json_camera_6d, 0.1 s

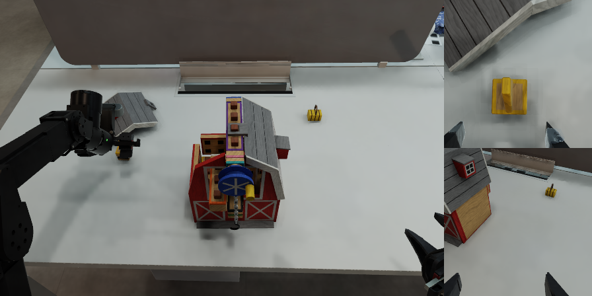R 323 126 515, -41 -44 80, 90 -36 26, 60. L -276 4 842, 6 17 98, 100 3 -6, 60. Camera 701, -3 -64 -77
{"right": {"position": [0.323, 0.126, 0.515], "rotation": [-0.171, -0.824, -0.540, 0.897, -0.357, 0.261], "gripper": 0.060}, "left": {"position": [-0.276, 0.004, 0.842], "rotation": [0.035, -0.985, 0.171, 0.998, 0.025, -0.062], "gripper": 0.060}}

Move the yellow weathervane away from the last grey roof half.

{"right": {"position": [0.323, 0.126, 0.515], "rotation": [-0.171, -0.823, -0.541, 0.896, -0.358, 0.262], "gripper": 0.060}, "left": {"position": [-0.275, 0.005, 0.849], "rotation": [0.035, -0.985, 0.168, 0.998, 0.025, -0.059], "gripper": 0.060}}
